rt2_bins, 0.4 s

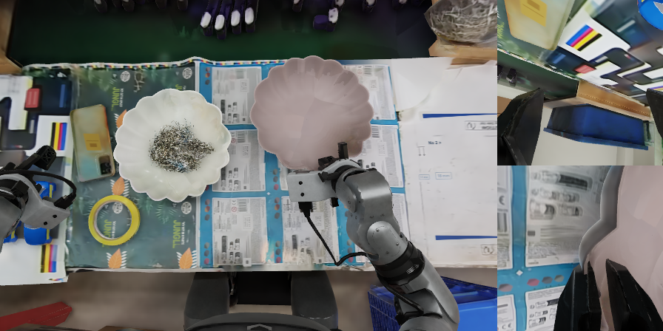R 285 -121 69, 43 16 -89, 87 20 46, 10. L 273 403 114, 59 26 -76, -57 80 -17, 79. Camera 152 0 697, 20 3 -98, 1 -100 -3

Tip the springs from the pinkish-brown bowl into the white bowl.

0 128 128 124 127 128 128 255 128 128 128 128 128 128 0
